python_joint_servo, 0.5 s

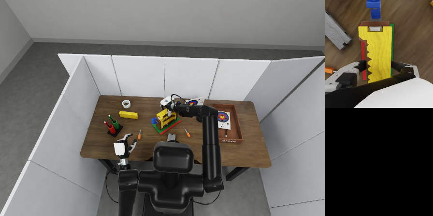R joints -107 -17 128 13 46 12 -10, 534 20 155, -10 10 -99, 80 60 -2, 43, tips -6 110 185, -5 172 180, -14 122 115, -33 124 111, -52 127 109. L joints 35 4 2 -33 36 -9 20, 307 237 196, 79 -60 -11, 45 45 77, 30, tips 9 117 181, 8 167 177, 17 124 115, 36 124 110, 55 128 108. Camera -186 30 1253, 57 1 -82, 1 -100 -1
right.servo_j([-1.864, -0.290, 2.233, 0.219, 0.807, 0.206, -0.176])
right.gripper.move(0.043)
right.move_thumb(-0.006, 0.110, 0.185)
right.move_index(-0.005, 0.172, 0.180)
right.move_middle(-0.014, 0.122, 0.115)
right.move_ring(-0.033, 0.124, 0.111)
right.move_little(-0.052, 0.127, 0.109)
left.servo_j([0.608, 0.071, 0.036, -0.579, 0.629, -0.162, 0.351])
left.gripper.move(0.030)
left.move_thumb(0.009, 0.117, 0.181)
left.move_index(0.008, 0.167, 0.177)
left.move_middle(0.017, 0.124, 0.115)
left.move_ring(0.036, 0.124, 0.110)
left.move_little(0.055, 0.128, 0.108)

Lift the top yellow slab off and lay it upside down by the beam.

right.servo_j([-1.898, -0.502, 2.163, 0.028, 0.759, 0.050, -0.422])
right.gripper.move(0.000)
left.servo_j([0.172, 0.126, -0.195, -0.371, 0.354, -0.307, 0.361])
left.gripper.move(0.067)
left.move_thumb(0.009, 0.101, 0.185)
left.move_index(0.008, 0.179, 0.179)
